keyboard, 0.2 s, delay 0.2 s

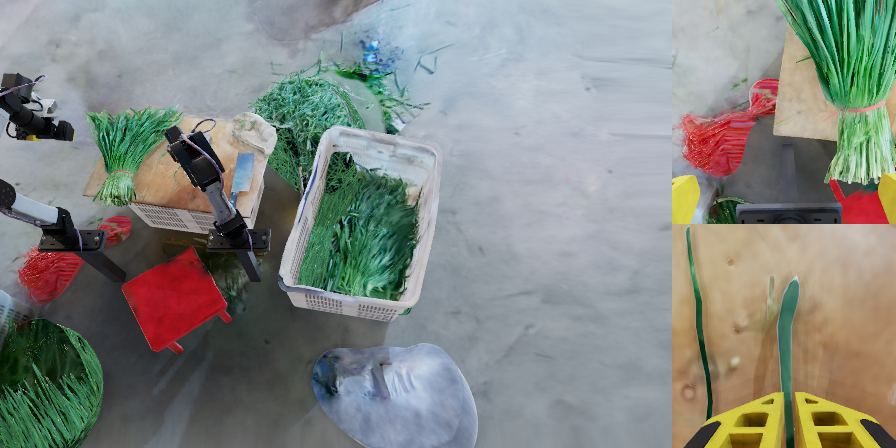R -467 1299 909, 8 89 45, 99 -2 -12, 5. L -884 1081 857, 0 97 24, 100 0 -1, 93. Camera 1333, 0 89 46, 100 0 0

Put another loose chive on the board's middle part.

R> a4 f7 x2
